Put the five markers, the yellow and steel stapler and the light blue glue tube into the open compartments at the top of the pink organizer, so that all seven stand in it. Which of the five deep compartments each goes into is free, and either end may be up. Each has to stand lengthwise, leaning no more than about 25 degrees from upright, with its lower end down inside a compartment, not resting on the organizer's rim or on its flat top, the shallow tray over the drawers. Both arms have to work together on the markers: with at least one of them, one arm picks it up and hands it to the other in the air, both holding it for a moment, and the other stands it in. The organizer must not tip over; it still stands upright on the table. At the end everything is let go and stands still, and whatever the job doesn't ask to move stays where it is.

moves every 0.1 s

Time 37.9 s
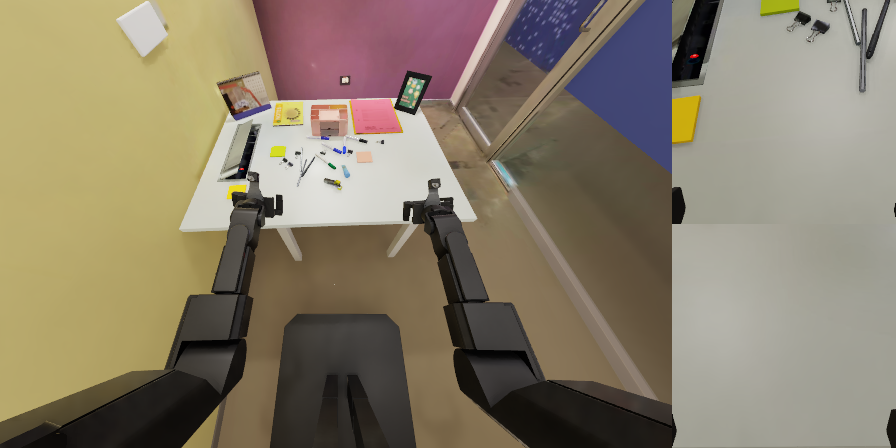C560 R573631345506554584599486502099e581605228 L438627349489553584599516503099e434605232

B505500499
B510499500
B515499500
B519499499
B521498499
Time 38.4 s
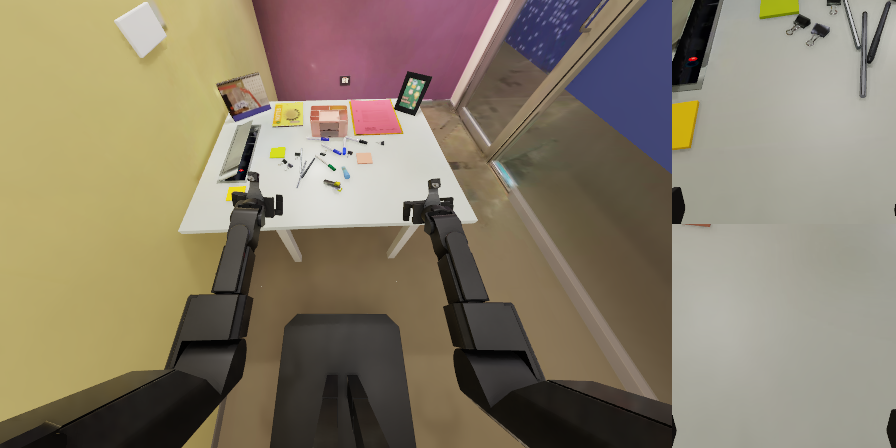C561 R572636346507554584599486500099e579610228 L437632351490553584599516502100e432610234

B521498500
B521498500
B521498500
B521498500
B521497500
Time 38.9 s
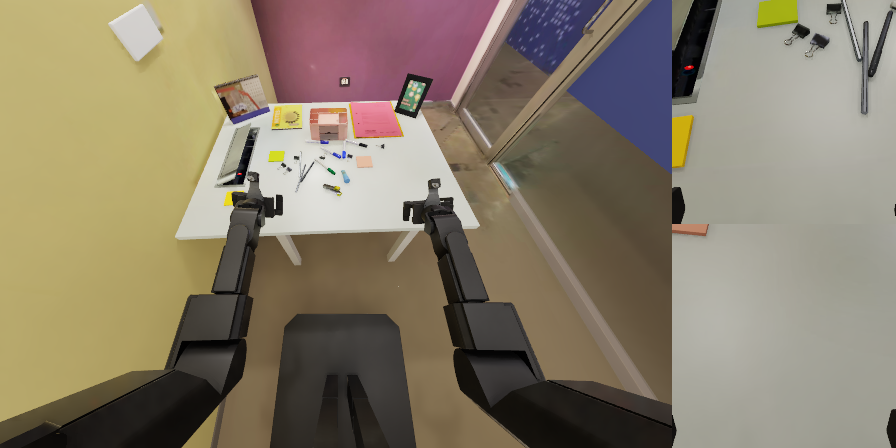C559 R571629348507554584599486501099e579604231 L437626353489553584599516502100e432603235

B521497500
B521497500
B521498500
B521498500
B521498500
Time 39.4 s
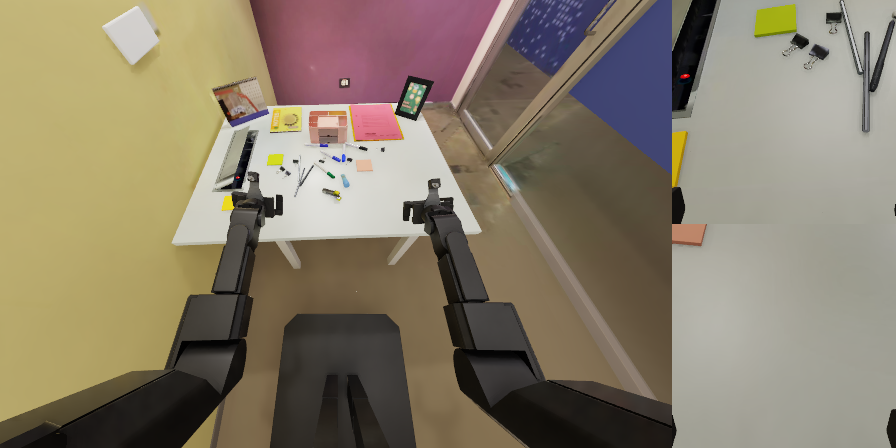C560 R575632349507554584599486501099e582607232 L440629354490553584599516502100e435606237

B521498500
B521498500
B521498500
B521497500
B521497500
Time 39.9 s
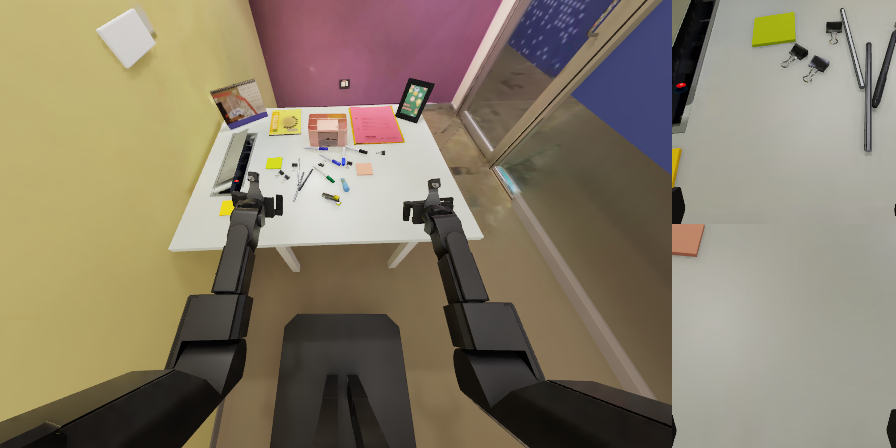C561 R571634346506554584599486502099e580608229 L436630349488553584599516503100e433607231

B521497500
B521498500
B521498500
B521498500
B520498500
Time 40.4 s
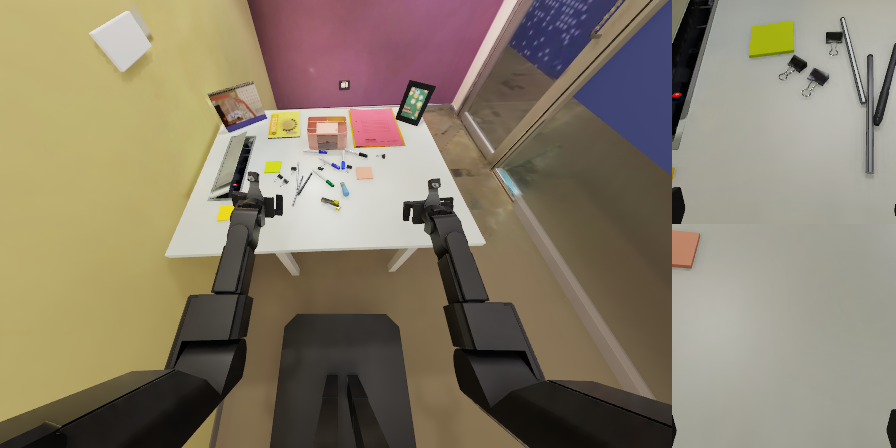C561 R571632345507554584599486501099e578607228 L436629351490553584599516502100e431606233

B520498500
B521498500
B521497500
B521497500
B521497500
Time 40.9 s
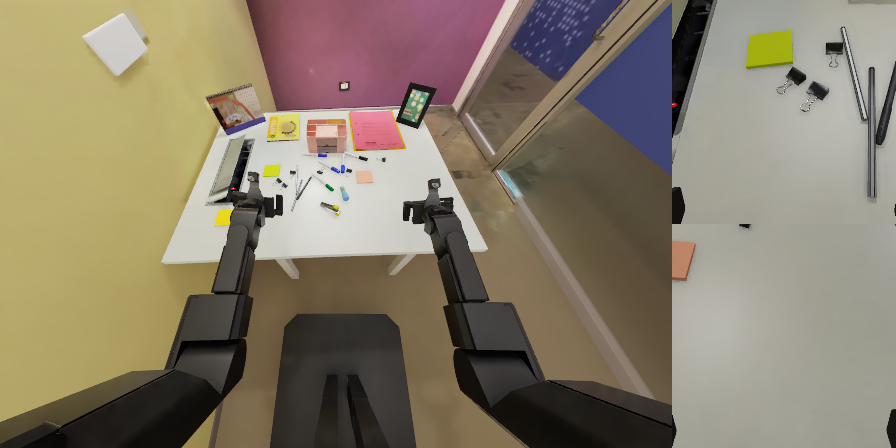C560 R571633348507554584599486500099e577607230 L436629353490553584599516502100e430607236

B521498500
B521498500
B521498500
B521498500
B521498500
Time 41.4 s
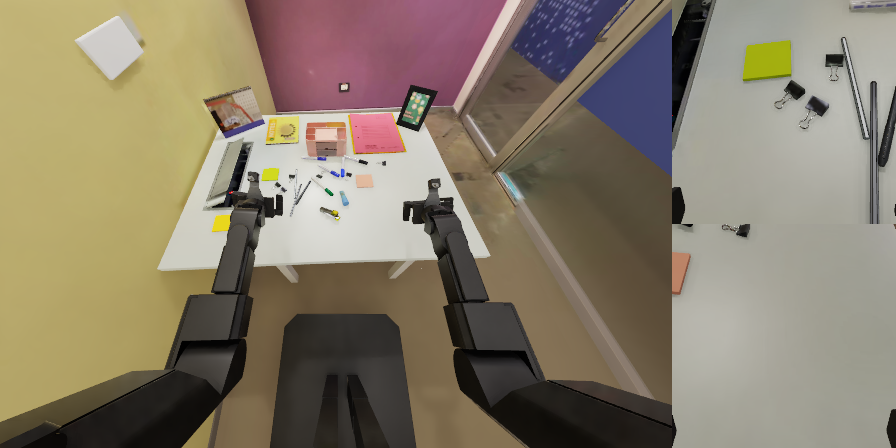C561 R571632348506554584599486502099e579606230 L437628352489553584599516503100e432606234

B521497500
B521497500
B521497500
B521498500
B521498500
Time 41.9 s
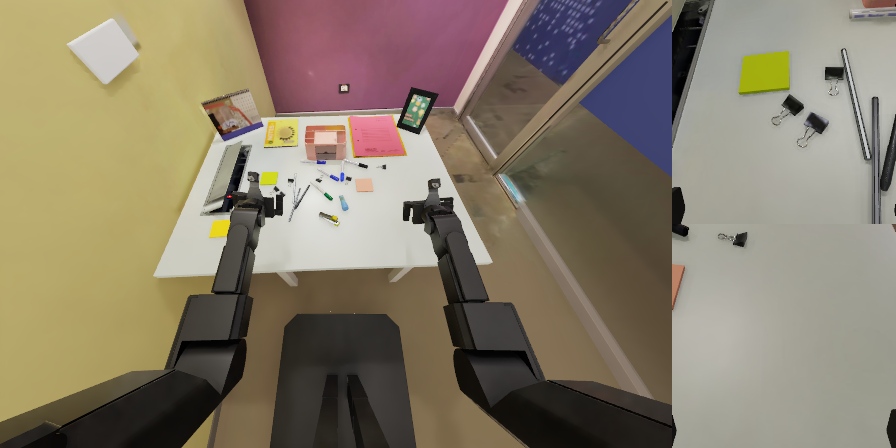C560 R573630346507554584599486500099e579604229 L438626352490553584599516502100e432604234

B521498500
B521498500
B521498500
B521498500
B521497500
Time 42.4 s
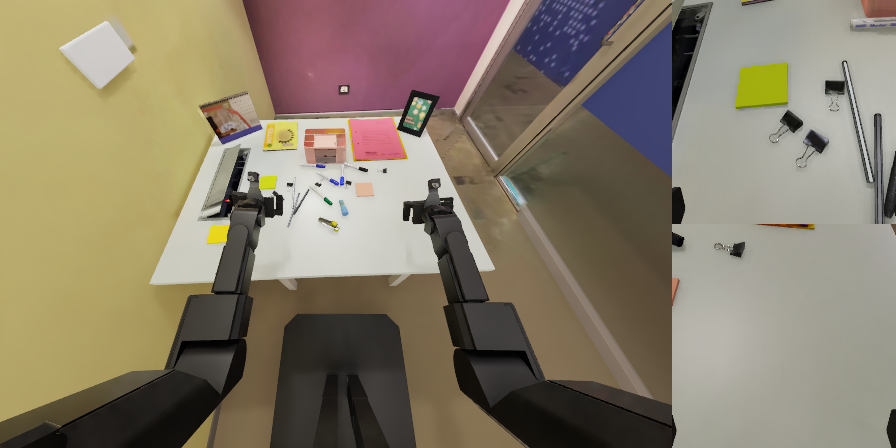C560 R572632348506554584599486502099e580606231 L437628352489553584599516503100e433606234

B520497500
B520497500
B520498500
B521498500
B521498500
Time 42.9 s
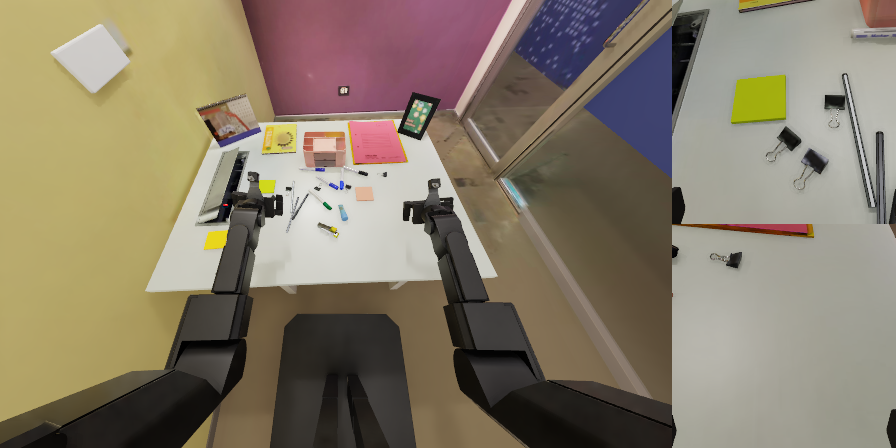C560 R571636346506554584599486502099e579610229 L436633350489553584599516503100e432610232

B521498500
B521498500
B521498500
B521497500
B521497500
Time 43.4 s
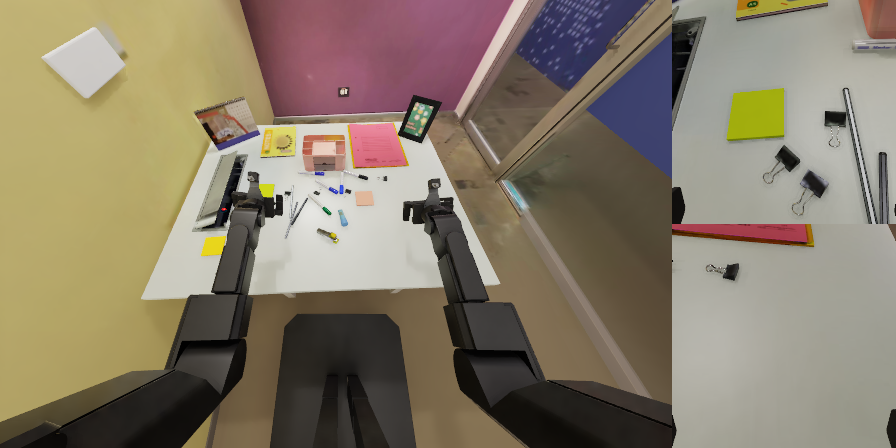C560 R575631350507554584599486501099e581606233 L440628356490553584599516502100e434605238

B521497500
B521498500
B521498500
B521498500
B521498500
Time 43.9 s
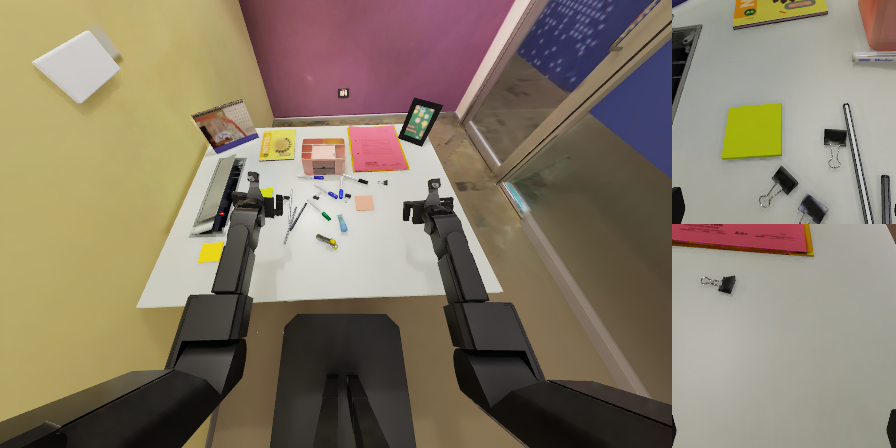C560 R574629348506554584599486501099e582603231 L439626353489553584599516503100e434603235

B521498500
B521497500
B521497500
B521497500
B521498500
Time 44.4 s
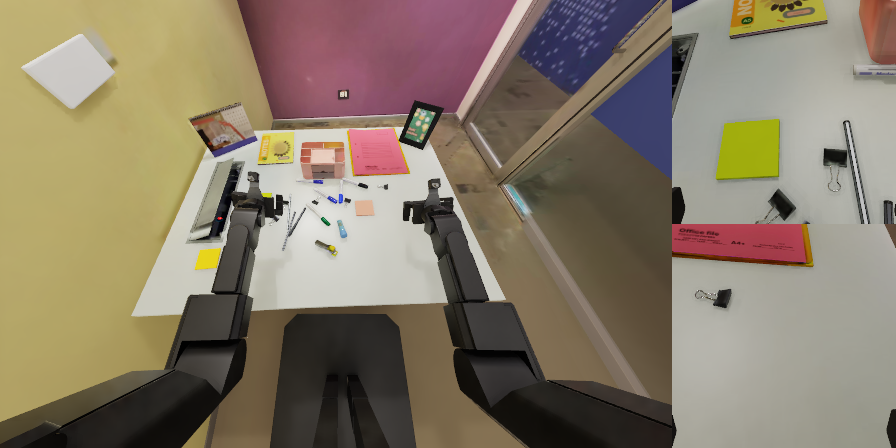C560 R569637347506554584599486502099e577612230 L434634351489553584599516503100e430611234

B521498500
B521498500
B521498500
B521498500
B521498500
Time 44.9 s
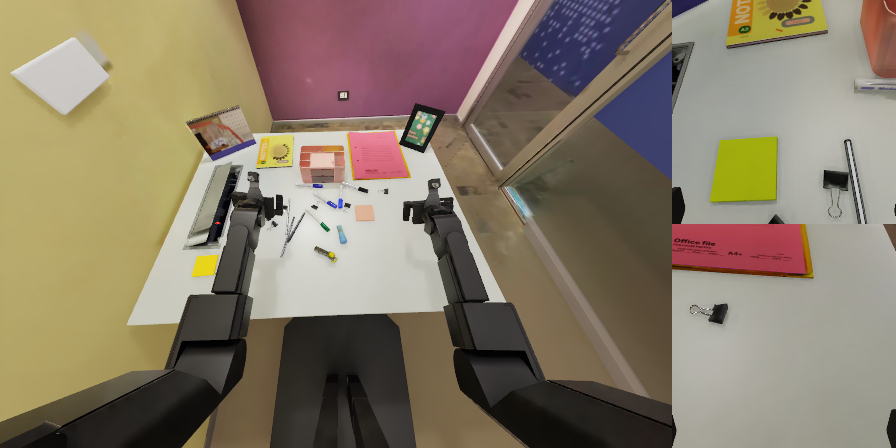C561 R573631347507554584599486500099e579606229 L438628353490553584599516501100e432605235

B521497500
B521497500
B521497500
B521498500
B521498500
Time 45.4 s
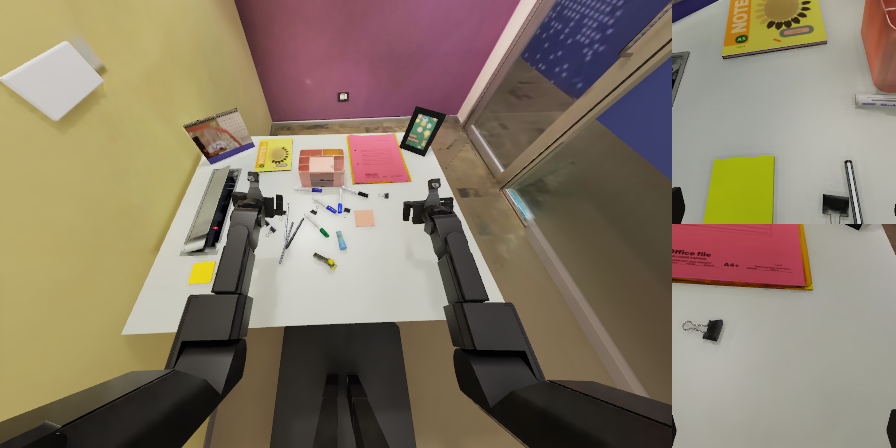C560 R577631349507554584599486501099e584605231 L442627354490553584599516502100e437605236

B521498500
B521498500
B521498500
B521497500
B520497500
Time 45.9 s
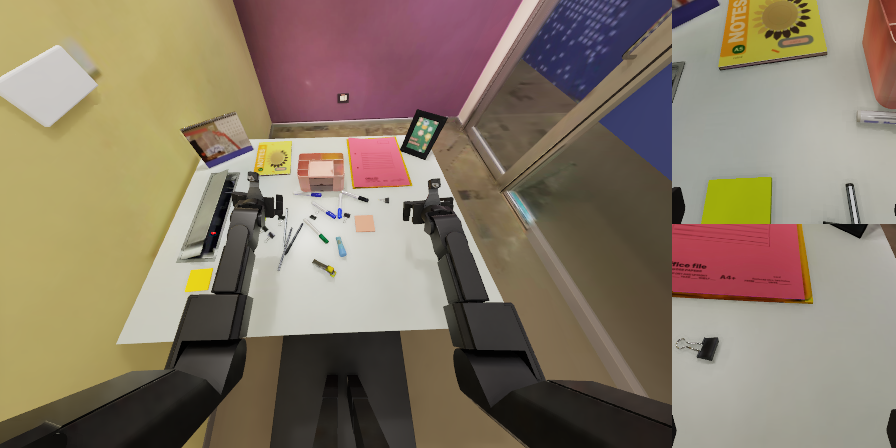C560 R572632348505554584599486503099e581606231 L437628351488553584599516504100e434606233

B521497500
B521498500
B521498500
B521498500
B521498500
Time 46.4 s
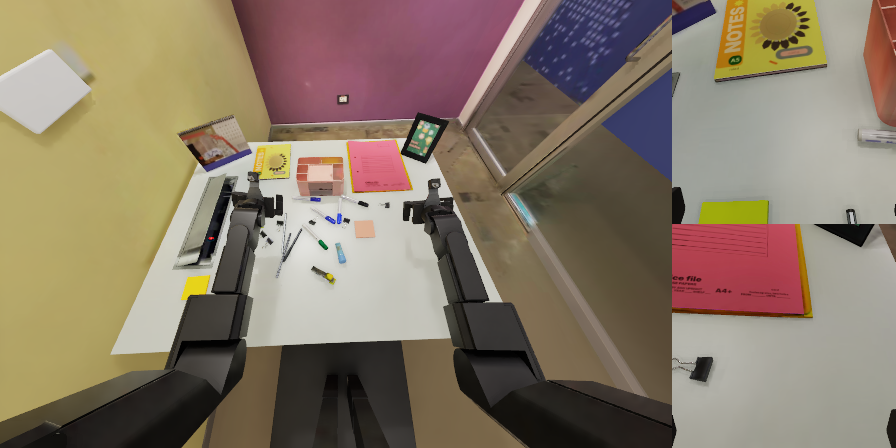C560 R573631350506554584599486502099e580606232 L438628354489553584599516503100e433605236

B521498500
B521498500
B521497500
B521497500
B520497500
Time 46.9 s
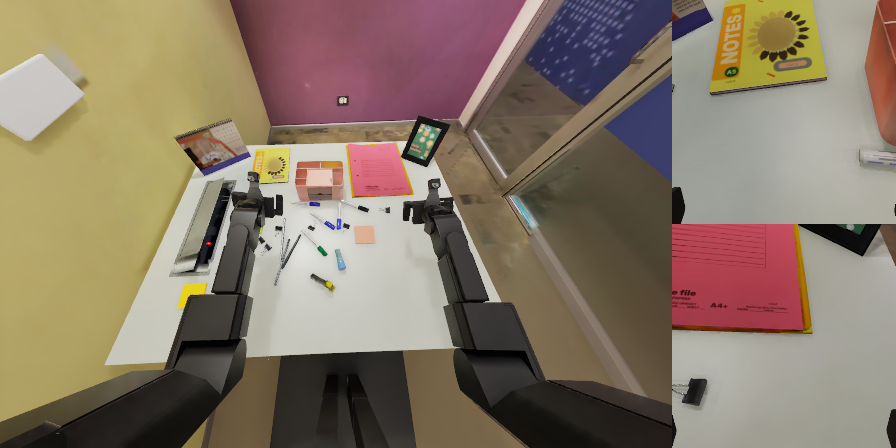C560 R572632346506554584599486502099e580607229 L437629350489553584599516503100e433606232

B520498500
B521498500
B521498500
B521498500
B521498500
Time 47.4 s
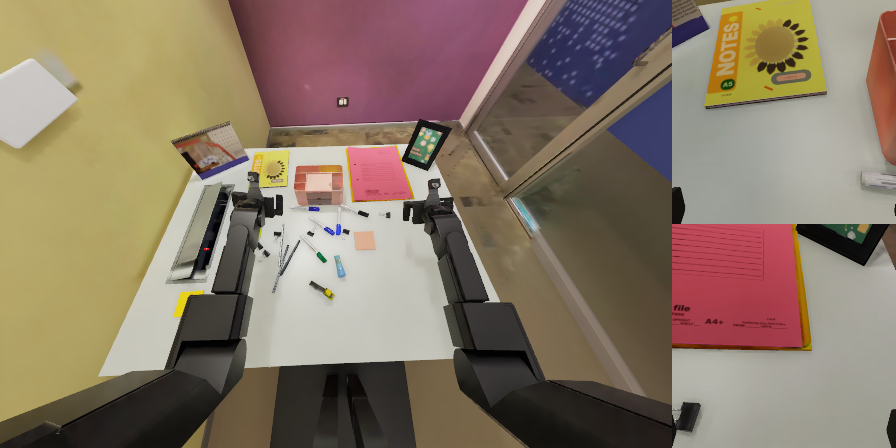C561 R567635350507554584599486500099e573610233 L432632356490553584599516501100e426609239

B521497500
B521497500
B521497500
B521498500
B521498500
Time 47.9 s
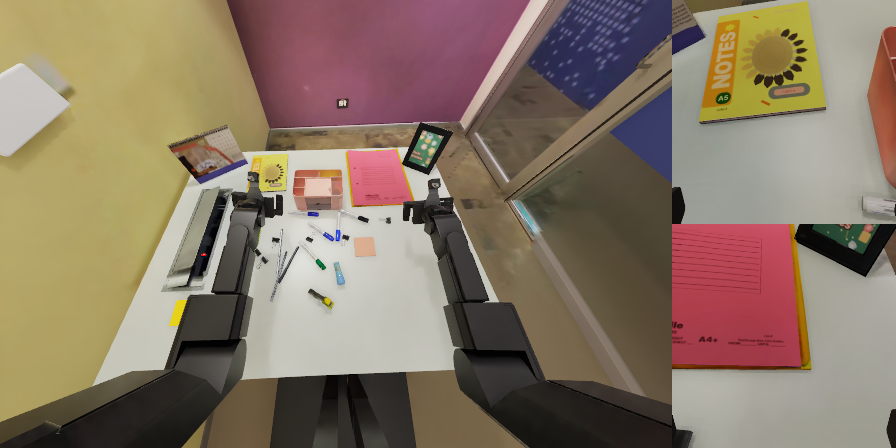C560 R575631350505554584599486502099e584605232 L440627352488553584599516504100e437605235

B521498500
B521498500
B521498500
B521498500
B521497500
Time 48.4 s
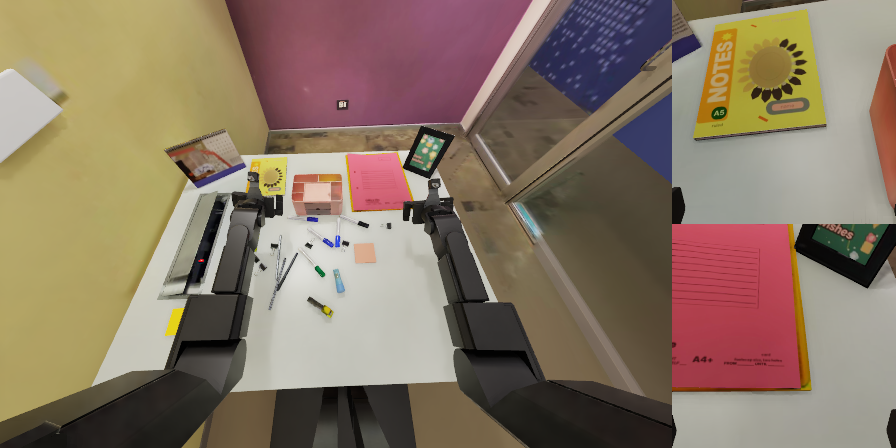C560 R572633350506554584599486502099e580607233 L438630354489553584599516503100e433607236

B521497500
B516498500
B511498500
B506499500
hold
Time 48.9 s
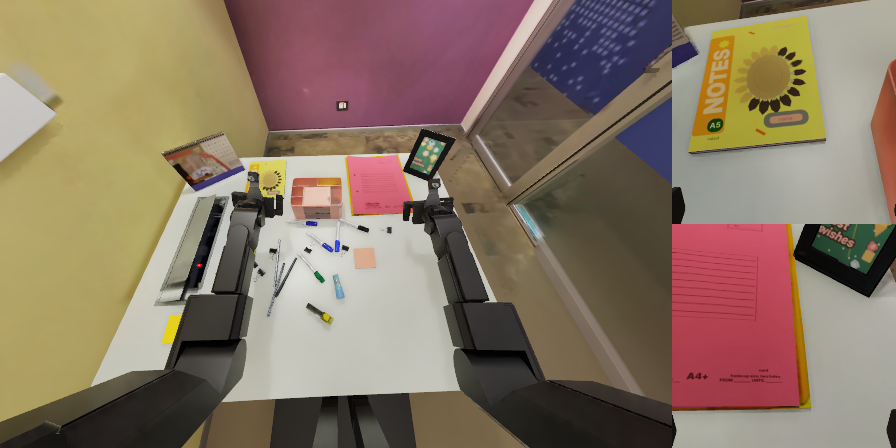C560 R572632349507554584599486501099e579606231 L437629353489553584599516502100e432606236

hold
hold
R490500499499499500460
R481501498499497500460
R464500495494485501469
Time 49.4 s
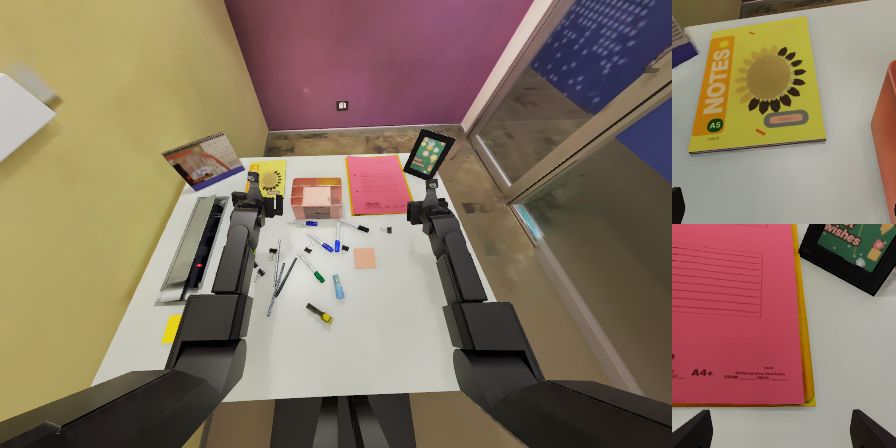C560 R568634348502558582599487506059e580606233 L437629353489553584599516502100e432606236

R451500493488474503490
R454492495488469500500
R468485501489468496500
R468485501488468495500
R465491499487468494500
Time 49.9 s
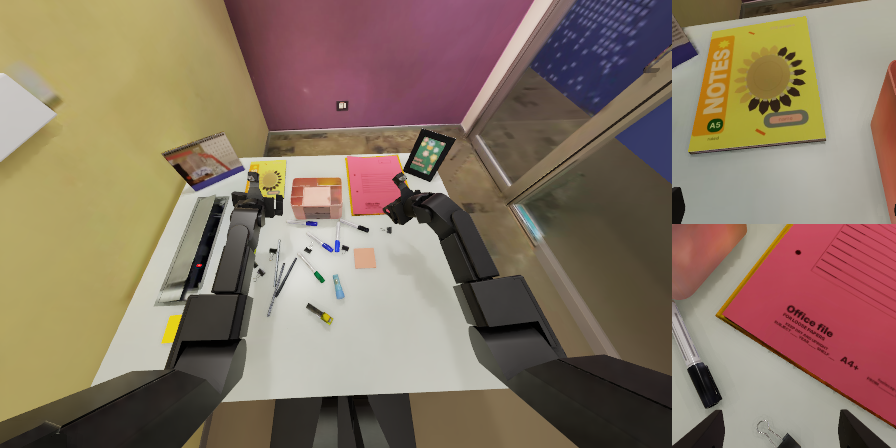C560 R542631343462576553578496563053e588601245 L437629353489553584599516502100e432606236

R466496497487467492500
R470498498488467489500
R474506500493479492500
R474516500496491496500
R482528493497496498500
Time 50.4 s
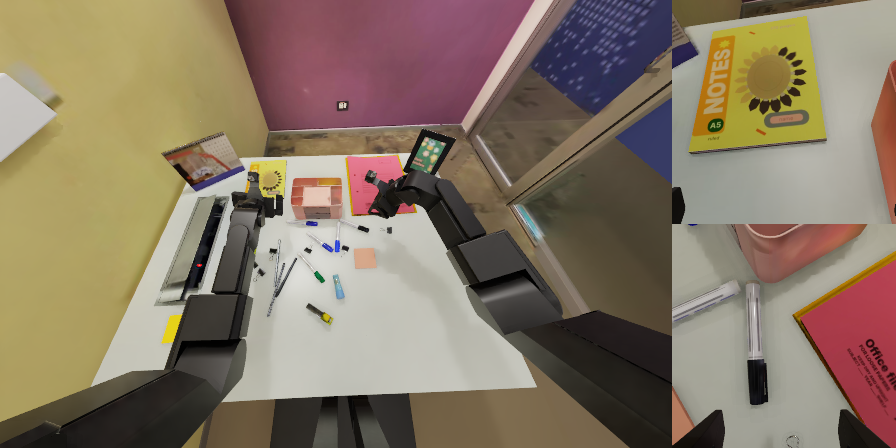C560 R529633343456586525548498588053e589593264 L437629353489553584599516502100e432606236

R484527494498498500500
R495519497
R499516496
R497510496
R496508496
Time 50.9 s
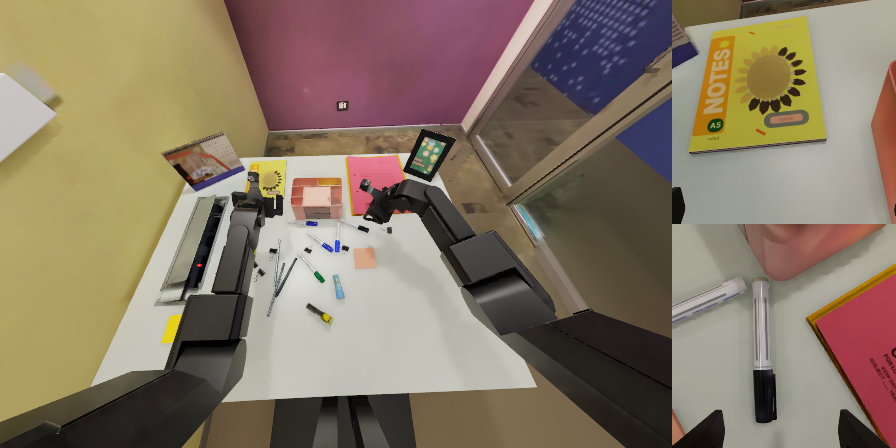C560 R527640342456586524547499588053e587594265 L437629353489553584599516502100e432606236

R496505497
R496503497
R495502497
R495502497
R495502497
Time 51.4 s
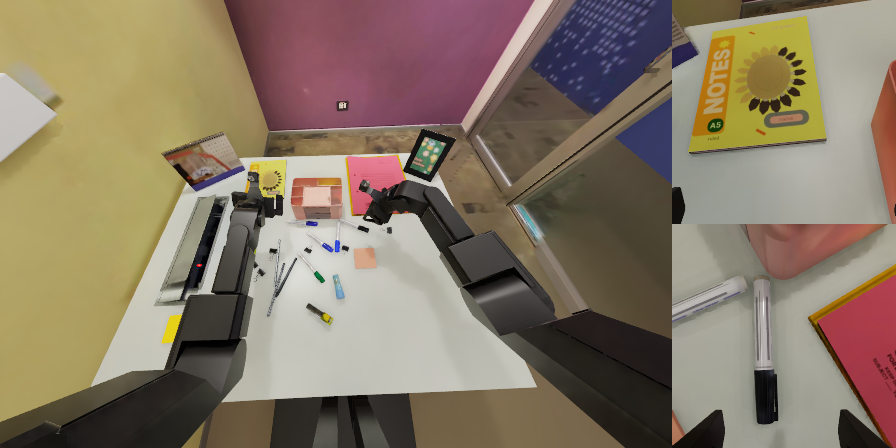C560 R527640342456587524547499588053e587594265 L437629353489553584599516502100e432606236

R497501498
hold
hold
hold
R500505500
R499509499
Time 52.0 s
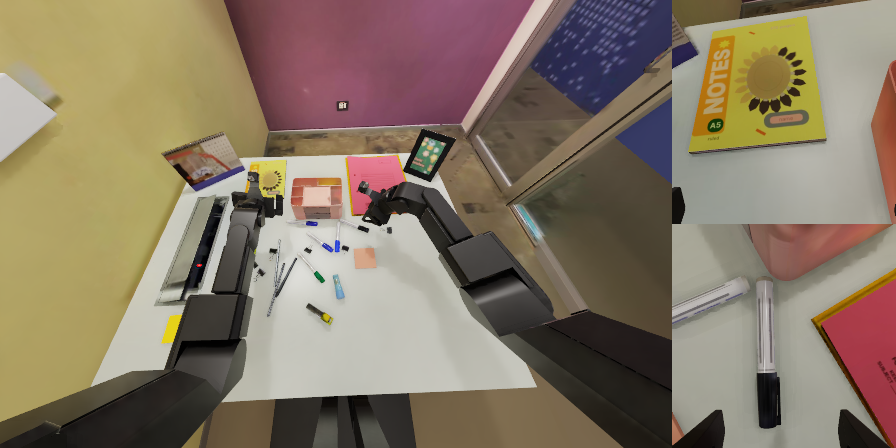C560 R526642342456587524547499588053e586594265 L437629353489553584599516502100e432606236

R498519495499498500500
R496526492499497500500
R499534492
R499535493499499500500
R500534495
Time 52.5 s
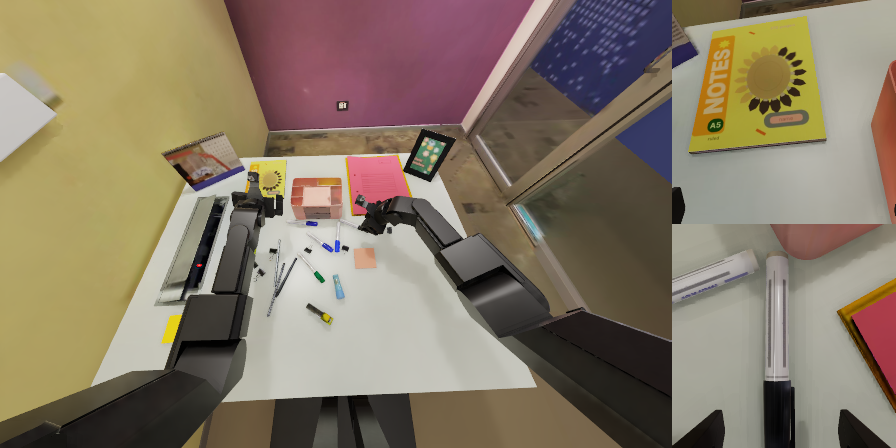C560 R525656339455586523544499590053e585594266 L437629353489553584599516502100e432606236

R501532497
R501523500
R500513503
R500504506
R500504503
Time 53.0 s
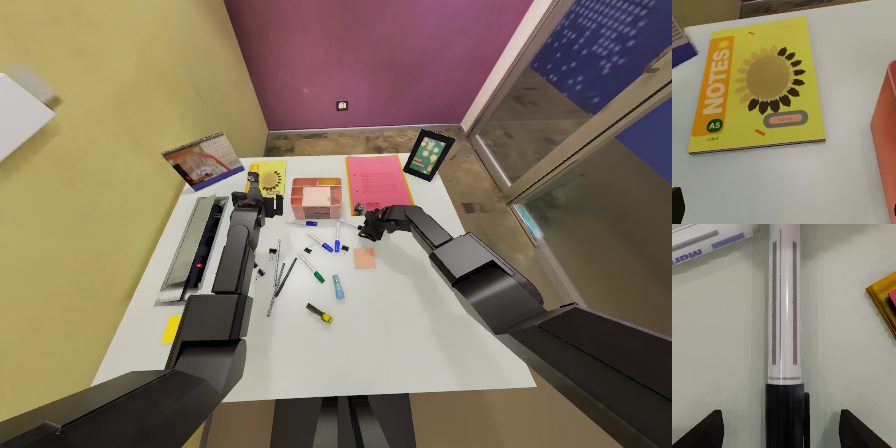C560 R525664339454586522544500590054e583594268 L437629353490553584599516502100e432606236

R500504501
R501504501
R501504501
R501504500
R502504500
R502504501
R502503501
R502504500
R501502501499501499482
R502500501499501499482
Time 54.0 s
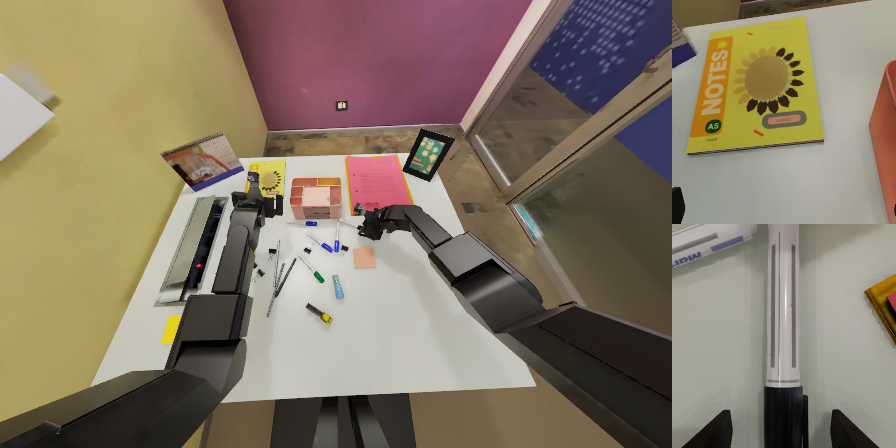C560 R524664339454586522543500590041e583594268 L437629353489553584599516502100e432606236

R502499501499501499480
R503499502500501499490
R503499502500501500490
R503500501
R503500501500501500494
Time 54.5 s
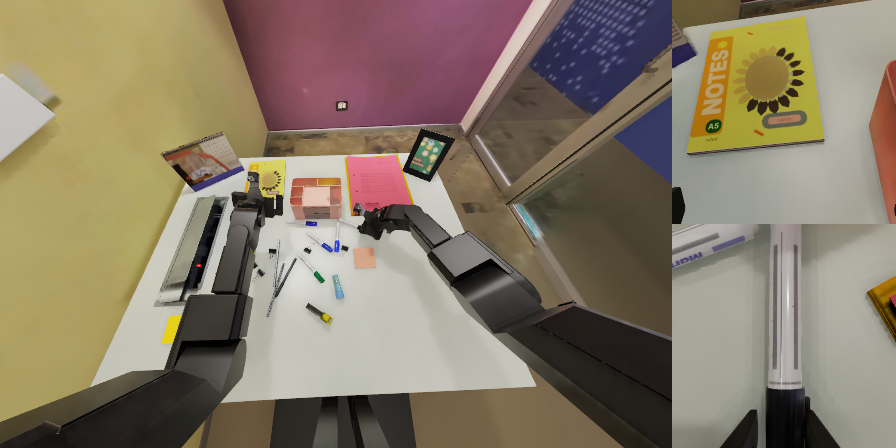C560 R524664339455587522543500590021e582594268 L437629353489553584599516502100e432606236

R503500502
R503500501500501500493
R503500501500500500495
R503500501500500500491 L504493493500500500460
R503500501500500500492 L508488487500500500460
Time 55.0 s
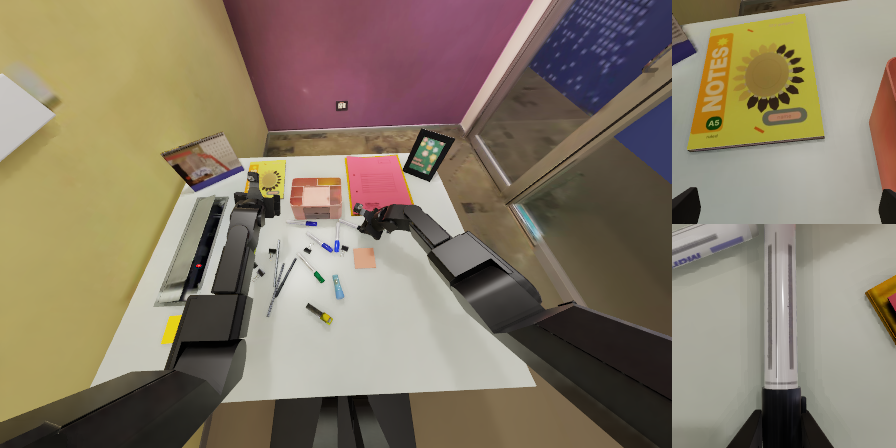C560 R524664339455586522544500590017e583594268 L437628352489554583599516503074e433606234

R503498500500500500492 L519474474502500500466
R503496499 L529465463502500500487
R502481495 L543457459503502498500
R500466490501501502490 L546453459503502498500
R496447489509502514490 L547451462504503498500
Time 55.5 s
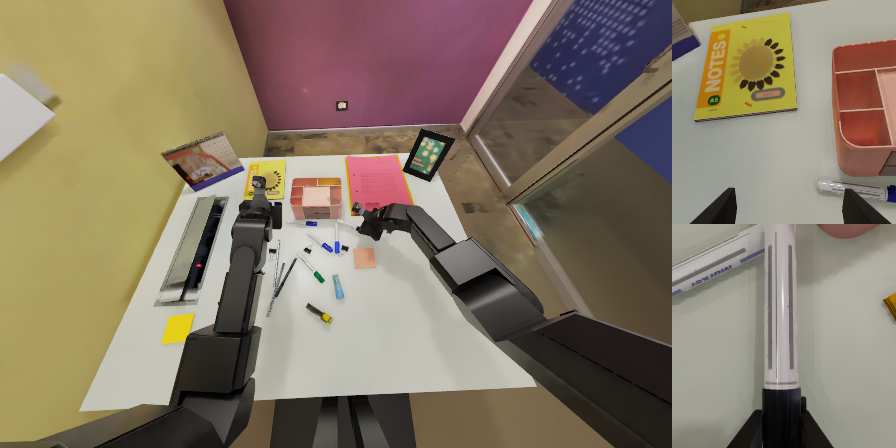C560 R521657335451585522545503589017e584596262 L450614334488555582598518503050e438608221

R498436491514504522490 L550453463505505497500
R498442492518505526490 L552457464506513495500
R492449495521506530490 L554459465508521493500
R489462494520506530490 L550463469508526492500
R489470495520506530490 L547467472508529492500
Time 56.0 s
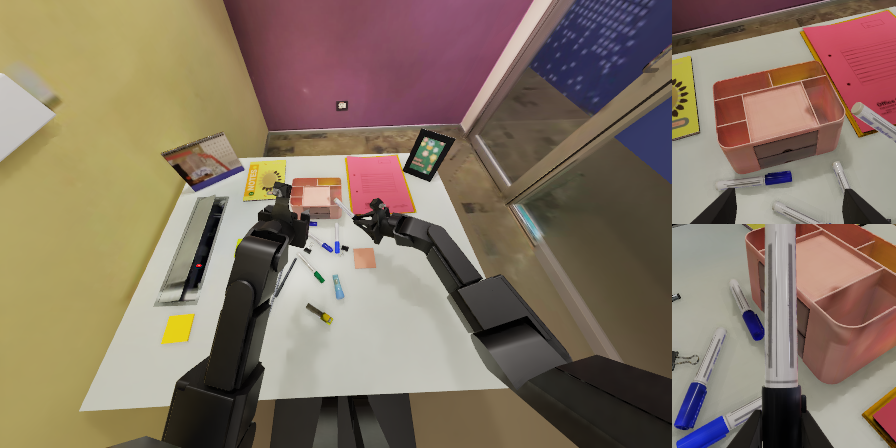C560 R515634332422542547552501585017e589601244 L476598318518549585597506476050e441607211

R487478497519506529490 L538474482508530493500
R481482498519506529490 L536483488506532491500e451489520
R475487497519505530490 L519496505504517497500
R473492495518504529490 L509507519502503502500
R473495495517504526490 L512509514
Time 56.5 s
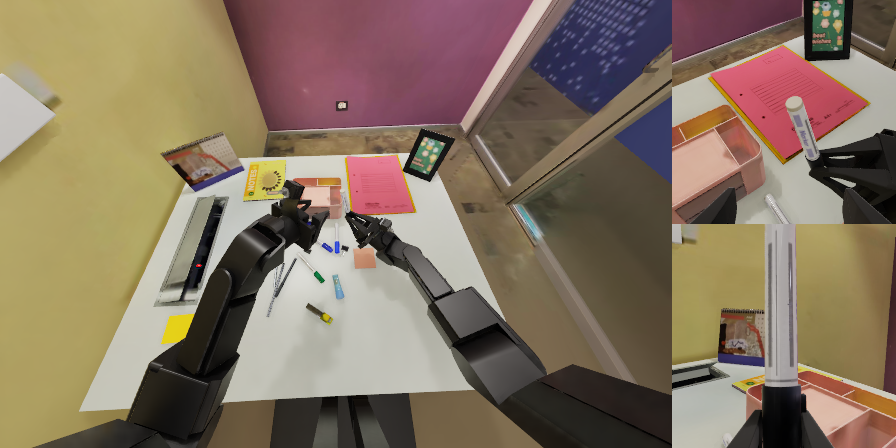C560 R507622330426468559563499578017e579605240 L490592316554538576581500442050e426604218

R472491498518504524490 L512506510
R476490500510502514490 L507502507
R482495501502500504490 L506500505
R496494500 L504499502
R499496500 L504498502
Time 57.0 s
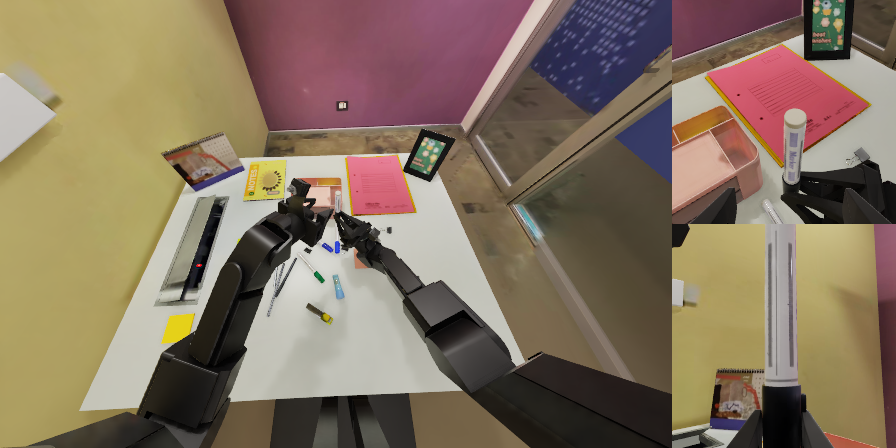C560 R500619330436448556566500576017e568606245 L492594318554538575581500442050e428605220

R499496500 L504498501
R499496500 L504498501
R499496500 L504498501
R499496500 L503498501
R499497500 L503498501
R499498500
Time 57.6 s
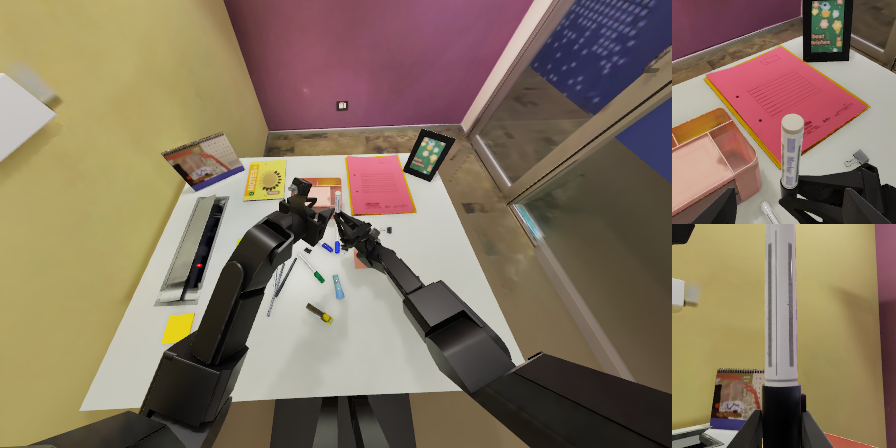C560 R499619329435448556565500576017e568606245 L493593318554537575581500442050e429605221

hold
hold
hold
L502501503
L504502506
L510505513
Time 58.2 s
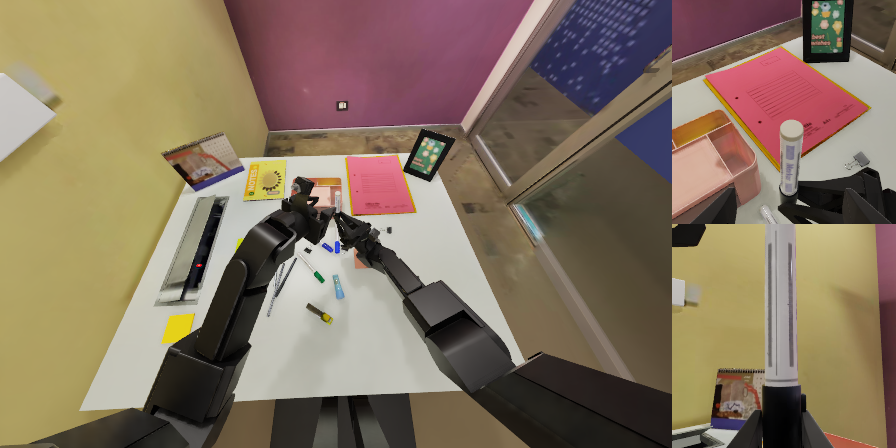C560 R499619329435448556565500576017e568606245 L494594320554537576581500442050e430606223

L515507518
L517510520
L515512520
L510511515
L508508511
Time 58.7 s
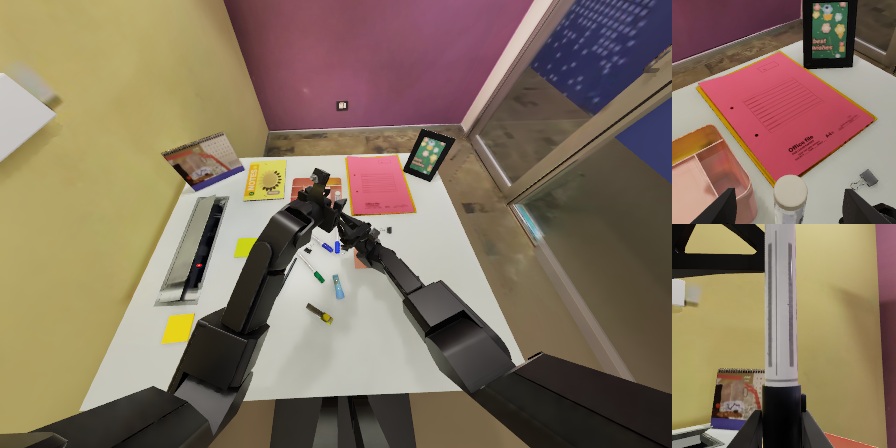C560 R499619329435448556565500576017e568606245 L501598329554537575581500442050e436607231

L504505506
L503503504
hold
hold
hold
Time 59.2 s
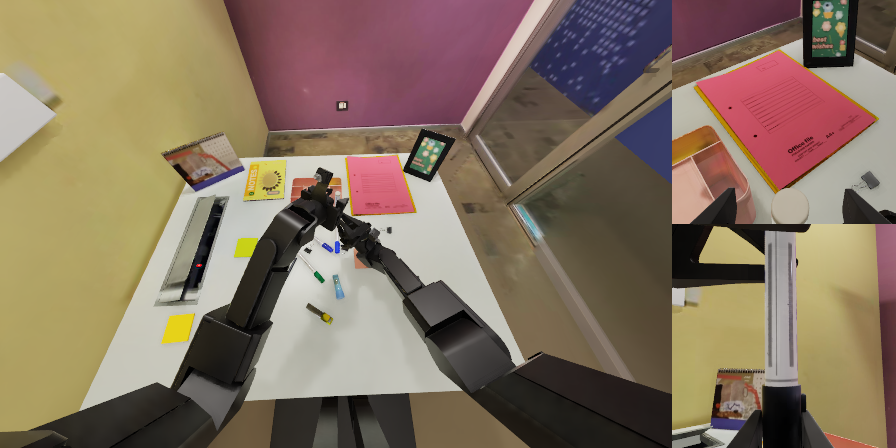C560 R499619329435448556565500576017e568606245 L502599330554538575581500442050e437607232

hold
L500499500500500501460
L500499500500500501460
L500498500500500500472
L500499499500500500493
